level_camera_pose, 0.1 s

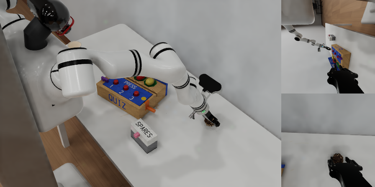R 292 995 868, 42 85 33, 63 -1 -78, 61. L -279 869 1106, 94 23 -26, -18 96 23, 17. Camera 1032, 0 70 72, 100 0 0
R573749467542585533563499422061 L430717526594523474482596523017

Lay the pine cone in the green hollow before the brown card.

R573751468542585533563500422061 L430717526594523474482596523018
